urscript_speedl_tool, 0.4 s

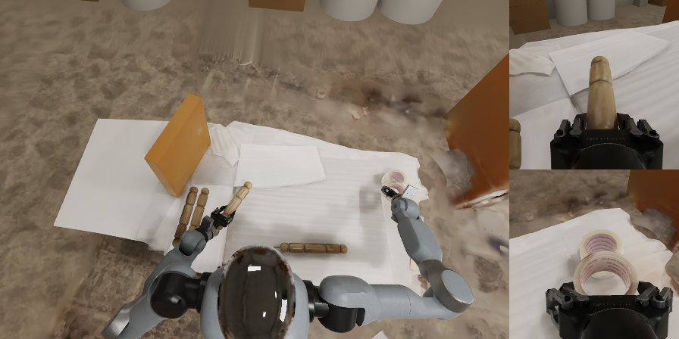R 703 1243 501, 35 75 57, 85 1 -53, 93. L -114 1257 414, 44 58 68, 83 1 -55, 48. Camera 1360, 0 89 45, 100 0 0

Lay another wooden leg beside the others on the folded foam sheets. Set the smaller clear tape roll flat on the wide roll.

speedl(in_tool([-0.002, 0.001, 0.000, 0.00, 0.00, 0.00]), a=5) # right
rq_move(124) # right
speedl(in_tool([-0.122, -0.135, -0.151, 0.61, 0.01, -0.41]), a=5) # left
rq_move(241) # left
